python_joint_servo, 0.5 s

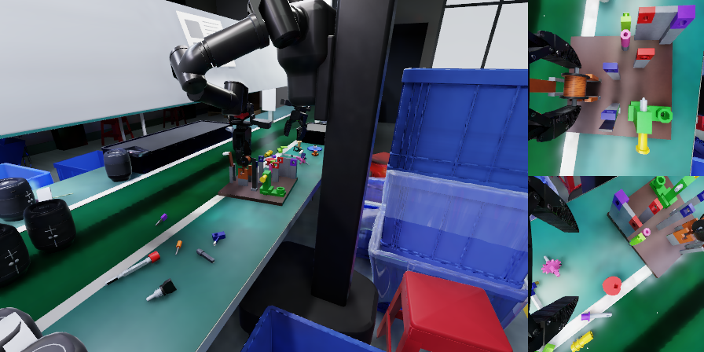R joints 65 -41 -18 -148 11 48 44, 136 -301 156, 17 25 -95, 82 -57 0, 105. L joints -67 34 -114 -119 -36 15 -68, 239 35 126, 0 -4 -100, -13 99 -4, 68. Camera -341 1039 533, 40 -83 -38, -90 -43 0
right.servo_j([1.140, -0.720, -0.312, -2.581, 0.196, 0.833, 0.767])
right.gripper.move(0.105)
left.servo_j([-1.177, 0.589, -1.990, -2.077, -0.629, 0.253, -1.181])
left.gripper.move(0.068)

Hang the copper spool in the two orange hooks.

left.servo_j([-1.164, 0.603, -1.989, -2.076, -0.636, 0.260, -1.156])
left.gripper.move(0.027)
